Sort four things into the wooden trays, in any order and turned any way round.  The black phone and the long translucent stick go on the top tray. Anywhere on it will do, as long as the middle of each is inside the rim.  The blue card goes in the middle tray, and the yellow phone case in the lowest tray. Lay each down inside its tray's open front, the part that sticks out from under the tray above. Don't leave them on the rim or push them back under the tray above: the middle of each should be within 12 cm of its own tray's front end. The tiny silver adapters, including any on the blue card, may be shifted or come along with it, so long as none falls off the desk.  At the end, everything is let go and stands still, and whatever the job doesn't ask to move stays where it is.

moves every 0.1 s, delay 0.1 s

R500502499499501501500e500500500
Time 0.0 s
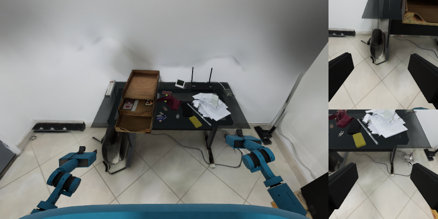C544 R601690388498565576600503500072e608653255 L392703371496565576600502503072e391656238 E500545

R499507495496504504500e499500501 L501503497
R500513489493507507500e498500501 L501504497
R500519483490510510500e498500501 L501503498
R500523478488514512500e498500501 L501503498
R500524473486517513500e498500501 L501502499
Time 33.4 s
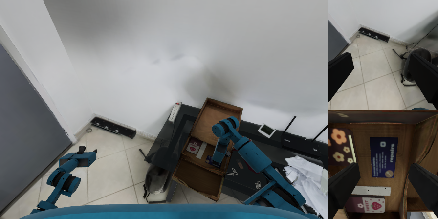C545 R571707357500600500453500412067e596642286 L388705367496565576600502504072e388659234 E500545

R530473481500511500500
R532475480500512500500
R529478482500511500500
R522483487500508500505
R515488491501506500505
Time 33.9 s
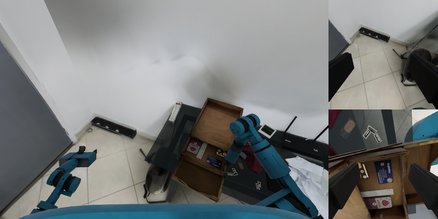C545 R586694348500600500437499423070e603644281 L388705367496565576600502504072e388659234 E500545

R508494495500503500500
R502499499e506499500
hold
hold
hold
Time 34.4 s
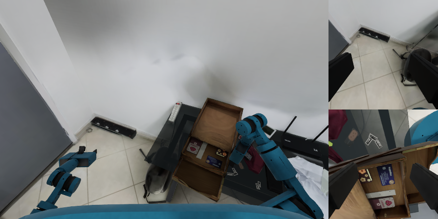C545 R588693346500600500434500425071e606646278 L388705367496565576600502504072e388659234 E500545

hold
R507507496500503501500e504504493
R526524486499511503500e512511478
R552544471498521504500e522518459
R576556455498529504500e529520442
R594558440498533502500e532517432
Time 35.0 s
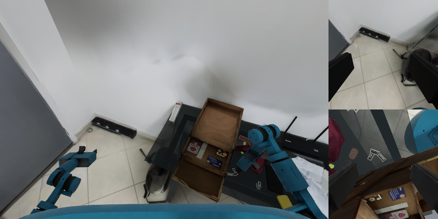C545 R608709336494600500416495447071e613650264 L388705367496565576600502504072e388659234 E500545

R603552430498534498500e531511431
R600540427498530496500e528504436
R583526436499523495500e522500448
R553513459500515496500e513498468
R519504482499505498500e505499487
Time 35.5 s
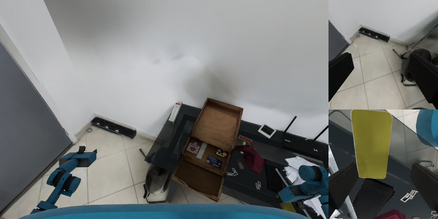C545 R655727303500600500400500494071e626654236 L388705367496565576600502503072e388659234 E500545

R503501497
hold
hold
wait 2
R501508500e499500500
R502522501e498501502
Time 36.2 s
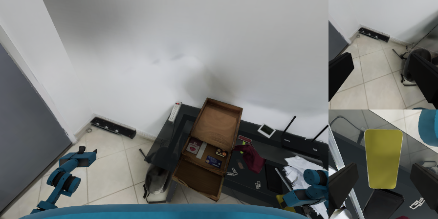C545 R656729303501600500400501494071e627653234 L388705367496565576600502504072e388659234 E500545

R502524501e498501503
R500511500e499500502
hold
hold
hold
